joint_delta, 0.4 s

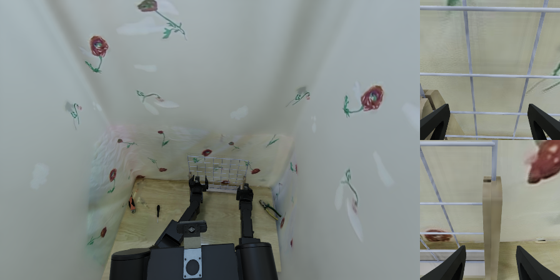R joints -6 5 -6 -77 -4 -1 15, 511 -293 149, 92 -13 -36, -14 -99 0, 49. L joints 21 7 -32 60 10 24 1, 575 -4 197, 98 -12 -14, -12 -99 1, 76. Camera -113 -55 1347, 66 -2 -75, -4 -100 -1

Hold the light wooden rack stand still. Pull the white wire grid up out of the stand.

R480503502534501503489501 L527504474469516510507501
